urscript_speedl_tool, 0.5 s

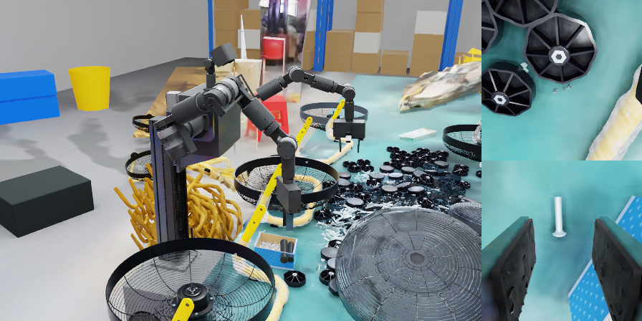R 167 765 1434, 3 100 -6, 19 -6 -98, 29. L 561 751 2224, 11 99 12, -94 7 32, 82. Base. Head 0 60. Camera 849, 0 34 94, 100 0 0

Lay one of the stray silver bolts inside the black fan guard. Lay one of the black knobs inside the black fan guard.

speedl(in_tool([-0.001, -0.002, 0.014, 0.00, -0.02, -0.02]), a=5) # right
rq_move(171) # right
speedl(in_tool([-0.001, -0.001, 0.013, -0.01, -0.01, 0.06]), a=5) # left
rq_move(15) # left
set_base([0.000, 0.000, 0.000])
set_head([0.00, 0.00])
